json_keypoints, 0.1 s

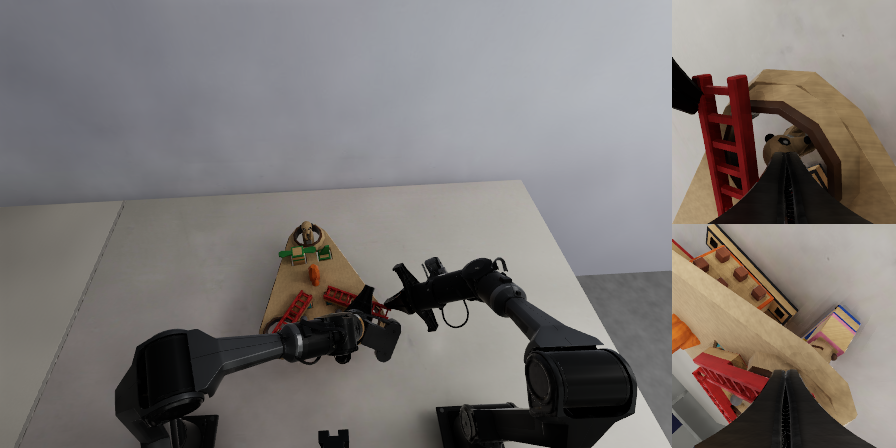R 252 -154 140, 19 68 -71, -63 -46 -62, 0. L 216 -85 129, 44 -25 -86, -75 42 -51, 0. Camera -96 -35 887, 62 0 -79, -3 -100 -3
{"right": {"points": [228.6, -235.3, 224.7, 258.0, -149.1, 146.0, 245.3, -158.4, 133.6]}, "left": {"points": [163.6, -54.7, 232.7, 208.7, -80.8, 124.1, 223.7, -89.3, 134.3]}}

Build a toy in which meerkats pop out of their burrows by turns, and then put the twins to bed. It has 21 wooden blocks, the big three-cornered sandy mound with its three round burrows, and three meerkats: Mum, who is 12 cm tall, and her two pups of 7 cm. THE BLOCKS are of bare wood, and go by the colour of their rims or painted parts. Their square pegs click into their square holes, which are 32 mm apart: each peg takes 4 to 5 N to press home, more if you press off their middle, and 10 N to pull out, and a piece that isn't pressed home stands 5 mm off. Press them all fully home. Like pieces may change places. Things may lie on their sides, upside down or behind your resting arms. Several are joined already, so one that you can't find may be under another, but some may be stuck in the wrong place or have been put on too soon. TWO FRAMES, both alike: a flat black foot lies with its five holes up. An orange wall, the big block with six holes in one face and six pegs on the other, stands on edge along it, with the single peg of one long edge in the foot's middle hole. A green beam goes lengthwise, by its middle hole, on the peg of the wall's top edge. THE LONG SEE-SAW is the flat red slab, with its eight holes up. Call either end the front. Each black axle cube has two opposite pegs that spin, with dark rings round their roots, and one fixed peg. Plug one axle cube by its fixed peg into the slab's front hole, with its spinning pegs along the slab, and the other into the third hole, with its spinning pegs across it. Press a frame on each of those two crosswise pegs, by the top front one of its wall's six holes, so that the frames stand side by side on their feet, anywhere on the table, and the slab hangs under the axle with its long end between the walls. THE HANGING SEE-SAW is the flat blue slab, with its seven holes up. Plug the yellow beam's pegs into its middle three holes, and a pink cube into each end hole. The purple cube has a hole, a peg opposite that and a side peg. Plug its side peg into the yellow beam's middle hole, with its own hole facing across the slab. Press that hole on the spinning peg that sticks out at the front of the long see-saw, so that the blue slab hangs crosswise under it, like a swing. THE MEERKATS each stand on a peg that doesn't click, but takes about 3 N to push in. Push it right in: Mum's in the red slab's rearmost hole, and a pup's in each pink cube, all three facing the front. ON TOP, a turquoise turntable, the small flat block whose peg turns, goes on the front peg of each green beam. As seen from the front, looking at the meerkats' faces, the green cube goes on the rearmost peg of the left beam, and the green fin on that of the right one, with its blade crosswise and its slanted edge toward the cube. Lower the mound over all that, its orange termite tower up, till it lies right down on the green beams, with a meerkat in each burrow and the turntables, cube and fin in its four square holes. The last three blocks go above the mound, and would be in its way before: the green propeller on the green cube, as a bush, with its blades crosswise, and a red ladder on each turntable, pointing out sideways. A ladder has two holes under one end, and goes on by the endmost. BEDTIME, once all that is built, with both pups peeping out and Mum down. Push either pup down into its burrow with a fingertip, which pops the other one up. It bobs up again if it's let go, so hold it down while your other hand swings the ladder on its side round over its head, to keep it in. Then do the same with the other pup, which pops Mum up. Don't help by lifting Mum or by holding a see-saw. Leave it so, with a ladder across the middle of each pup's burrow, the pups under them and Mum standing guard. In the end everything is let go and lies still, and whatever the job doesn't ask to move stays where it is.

{"right": {"points": [211.6, -229.5, 224.5, 243.8, -144.4, 145.7, 230.7, -153.1, 133.5]}, "left": {"points": [159.1, -51.2, 237.0, 203.6, -77.9, 128.4, 218.7, -86.3, 138.4]}}
